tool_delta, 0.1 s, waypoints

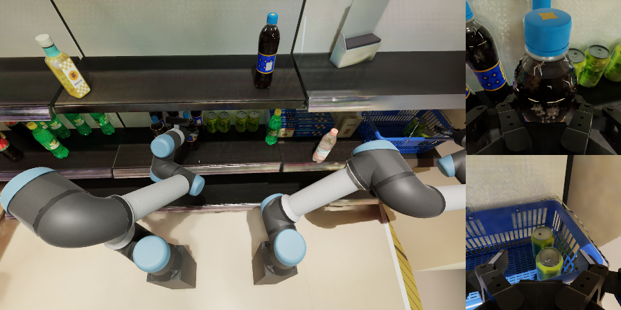R 980 734 660, 22 50 84, 97 0 -26, 85. L -198 794 697, 16 57 81, 98 0 -19, 59. Camera 960, 1 82 57, 100 -2 0

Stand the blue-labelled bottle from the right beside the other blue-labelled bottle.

R500500500500501500501 L486500510500500500460
